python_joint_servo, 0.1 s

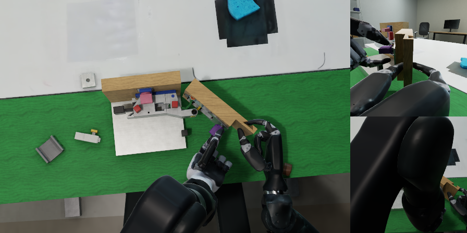R joints -7 -27 37 -18 27 4 -47, 422 -140 94, 65 76 4, 76 -65 1, 13, tips 6 99 171, 8 133 184, -6 94 121, -25 98 124, -43 98 120. L joints -126 -9 -139 -19 94 -17 -20, 409 -81 110, 88 -48 -4, 2 11 -99, 32, tips 5 115 163, 5 170 168, 14 113 108, 34 116 106, 51 119 104. Camera 306 23 1218, 13 -1 -99, -5 -100 0
right.servo_j([-0.116, -0.467, 0.642, -0.314, 0.464, 0.073, -0.828])
right.gripper.move(0.013)
right.move_thumb(0.006, 0.099, 0.171)
right.move_index(0.008, 0.133, 0.184)
right.move_middle(-0.006, 0.094, 0.121)
right.move_ring(-0.025, 0.098, 0.124)
right.move_little(-0.043, 0.098, 0.120)
left.servo_j([-2.200, -0.150, -2.423, -0.334, 1.643, -0.302, -0.350])
left.gripper.move(0.032)
left.move_thumb(0.005, 0.115, 0.163)
left.move_index(0.005, 0.170, 0.168)
left.move_middle(0.014, 0.113, 0.108)
left.move_ring(0.034, 0.116, 0.106)
left.move_little(0.051, 0.119, 0.104)

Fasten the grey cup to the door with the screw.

right.gripper.move(0.000)
right.move_thumb(0.007, 0.099, 0.171)
left.servo_j([-2.148, -0.045, -2.423, -0.346, 1.716, -0.196, -0.348])
left.gripper.move(0.039)
